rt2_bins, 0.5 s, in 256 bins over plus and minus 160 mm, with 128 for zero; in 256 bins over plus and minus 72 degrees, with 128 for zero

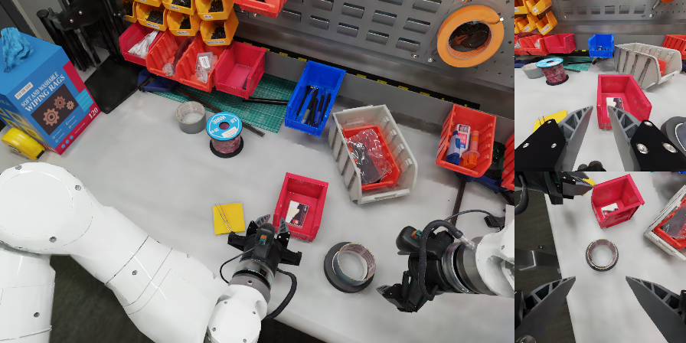R 419 -229 151, 11 30 -95, 94 -34 1, 82. L 467 20 91, 88 1 -47, 1 -100 0, 24. Camera 193 -34 772, 48 16 -86, 32 -95 0

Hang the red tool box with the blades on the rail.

0 128 128 128 128 128 128 0 150 129 104 128 128 129 181
